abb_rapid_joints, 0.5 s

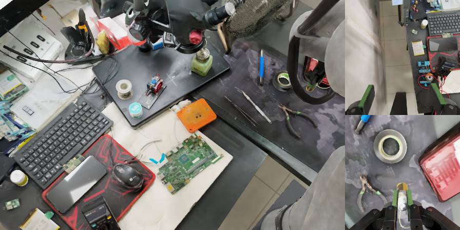R joints 15 8 -74 -148 15 149 -58, 212 -694 90, 1 0 -100, -21 -98 0, 18. L joints -4 -62 -9 -160 -2 126 -7, 347 236 387, 47 3 -88, 0 -100 -3, 91. Camera 136 -3 958, 31 -32 -89, -72 -70 0
T_ROB_R: MoveAbsJ [14.9,7.6,-74.4,-148.1,15.1,149.4,-58.4], vmax, fine, tool0;
T_ROB_R: g_MoveTo 17.9;
T_ROB_L: MoveAbsJ [-4.1,-62.4,-9.4,-159.9,-2.4,125.6,-7.1], vmax, fine, tool0;
T_ROB_L: g_MoveTo 90.8;

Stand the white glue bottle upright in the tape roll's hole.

T_ROB_R: MoveAbsJ [10.9,15.2,-62.8,-141.6,25.0,146.2,-58.1], vmax, fine, tool0;
T_ROB_R: g_MoveTo 0.0;
